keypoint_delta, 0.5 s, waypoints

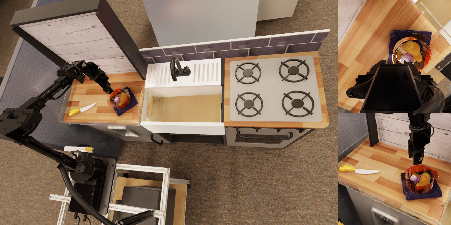R -437 619 367, 5 100 -4, 56 -6 -82, 31. Camera 700, -26 90 34, 96 28 0

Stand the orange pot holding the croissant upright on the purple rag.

R470473486484500521506501487
